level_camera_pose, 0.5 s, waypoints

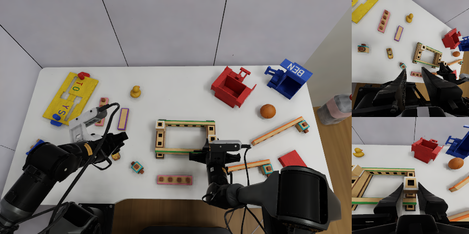R 100 766 234, 3 53 85, 100 1 -4, 31. L -200 612 182, 23 89 40, 87 -37 32, 38. Camera 854, -3 92 40, 100 4 0
R525691309503553585600501496031 L450653295523589540587463532038

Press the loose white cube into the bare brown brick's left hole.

R527690309504550587600499496000 L450653295523588541587463532038
